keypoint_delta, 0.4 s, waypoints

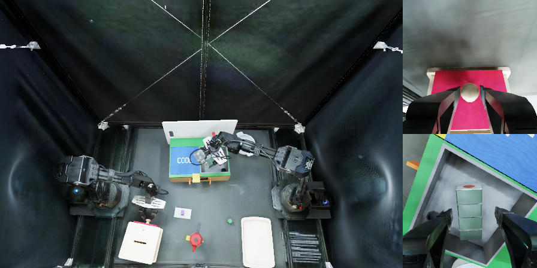R 72 1115 399, -17 98 -10, -53 -1 85, 54. L -232 1178 112, -9 81 -57, 98 -1 -17, 25. Camera 1239, 2 90 44, 100 -2 0

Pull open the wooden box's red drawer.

R496537495506499495500500502 L511502564472503505521501497
